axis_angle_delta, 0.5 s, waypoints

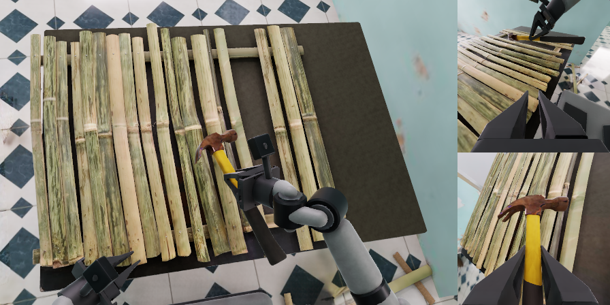R 447 -67 95, 53 47 -71, 32 -88 -35, 26. L 300 152 94, 50 -77 -39, -84 -54 -1, 18. Camera 229 98 870, 33 -20 -92, -13 -98 16

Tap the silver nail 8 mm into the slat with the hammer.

right position: 5.6 -0.5 -3.0; rotation: -0.88 -0.45 -0.13 20.7; gripper: 0.0
left position: 0.0 0.0 0.0; gripper: 2.0
